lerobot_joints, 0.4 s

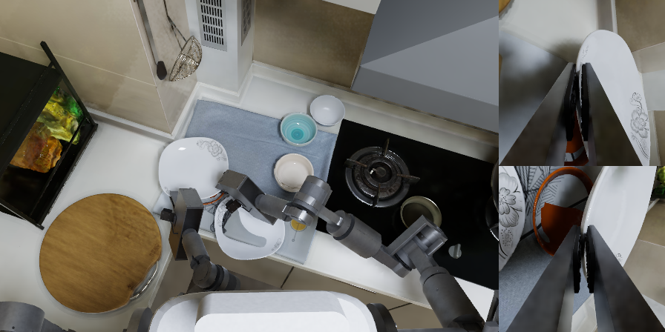R joints 138 -89 -141 -94 31 72 -83, 449 77 106, 48 59 -65, 33 57 76, 3. L joints -74 -106 157 -110 79 94 -124, 424 209 103, 78 32 -54, 62 -24 75, 3. Camera 12 32 1244, 40 -3 -92, -2 -100 2
{"right_j1.pos": 137.9, "right_j2.pos": -89.3, "right_j3.pos": -141.4, "right_j4.pos": -94.4, "right_j5.pos": 31.4, "right_j6.pos": 72.2, "right_j7.pos": -83.3, "right_grip.pos": 3, "left_j1.pos": -74.2, "left_j2.pos": -106.3, "left_j3.pos": 156.6, "left_j4.pos": -110.0, "left_j5.pos": 79.1, "left_j6.pos": 94.5, "left_j7.pos": -123.7, "left_grip.pos": 3}

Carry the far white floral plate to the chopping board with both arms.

{"right_j1.pos": 139.4, "right_j2.pos": -89.4, "right_j3.pos": -142.7, "right_j4.pos": -92.2, "right_j5.pos": 36.1, "right_j6.pos": 69.7, "right_j7.pos": -87.4, "right_grip.pos": 0, "left_j1.pos": -72.3, "left_j2.pos": -107.0, "left_j3.pos": 156.9, "left_j4.pos": -109.4, "left_j5.pos": 83.1, "left_j6.pos": 96.8, "left_j7.pos": -126.5, "left_grip.pos": 0}
